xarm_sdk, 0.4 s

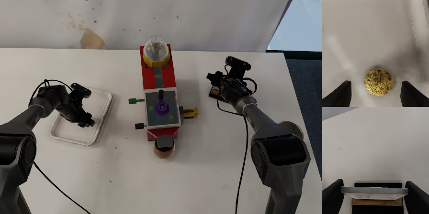R 551 -271 100, 68 -18 -71, -37 -92 -12, 66. L 412 276 31, 14 -8 -99, -48 -88 0, 56. Camera -5 -18 854, 50 0 -86, 2 -100 1
right.set_servo_cartesian([551.4, -270.9, 99.9, -170.6, -43.7, -28.7])
right.set_gripper_position(558)
left.set_servo_cartesian([412.2, 275.5, 30.7, 179.9, -9.3, -28.6])
left.set_gripper_position(474)

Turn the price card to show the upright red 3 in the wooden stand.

right.set_servo_cartesian([552.2, -271.0, 98.7, -170.3, -43.5, -29.2])
right.set_gripper_position(472)
left.set_servo_cartesian([410.1, 273.7, 29.6, 179.3, -9.4, -28.6])
left.set_gripper_position(479)
